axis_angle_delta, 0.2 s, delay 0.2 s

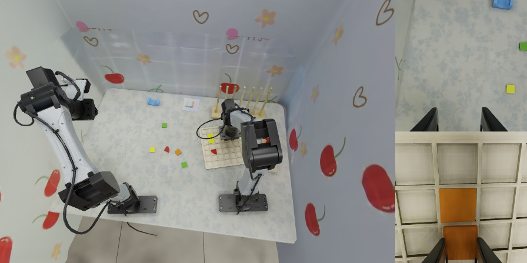R 309 -202 22, 15 -7 -99, 13 -99 9, 24. L 260 331 325, 51 1 -86, 1 -100 -1, 34. Camera -168 -46 914, 50 0 -87, -1 -100 -1

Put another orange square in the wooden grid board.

right position: 0.2 0.0 0.0; rotation: 0.19 -0.59 -0.78 0.7; gripper: 1.8
left position: 0.0 0.0 0.0; rotation: -0.15 0.95 -0.27 0.1; gripper: 3.3
